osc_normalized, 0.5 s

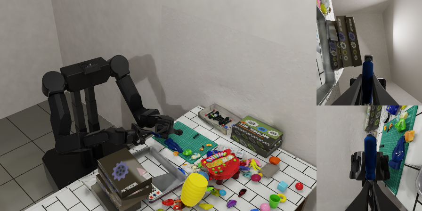R 644 97 137, 14 97 -20, 21 -22 -95, 6. L 684 113 142, 52 -80 29, -20 22 96, 16. Base. Camera 1783 -621 1225, -68 46 -56, 56 83 0

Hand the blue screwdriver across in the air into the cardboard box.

[0.000, 0.000, 0.000, 0.000, 0.000, 0.000, 0.40, 0.002, 0.009, 0.004, -0.002, -0.003, 0.002, 0.80, 0.000, 0.000, 0.000]
